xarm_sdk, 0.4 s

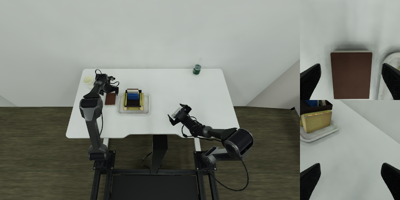R 284 -130 123, 77 40 -50, 60 -73 33, 99. L 455 332 46, 12 0 -99, 4 -100 1, 99. Camera -161 32 1033, 50 0 -87, 1 -100 1
right.set_servo_cartesian([283.6, -130.4, 123.1, 146.8, -53.2, 67.0])
right.set_gripper_position(843)
left.set_servo_cartesian([454.9, 331.9, 46.0, 179.5, -6.7, 2.3])
left.set_gripper_position(845)

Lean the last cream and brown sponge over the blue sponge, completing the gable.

right.set_servo_cartesian([283.6, -130.7, 123.0, 146.9, -53.1, 66.9])
right.set_gripper_position(850)
left.set_servo_cartesian([455.7, 332.1, 35.5, 179.8, -6.2, 2.3])
left.set_gripper_position(768)
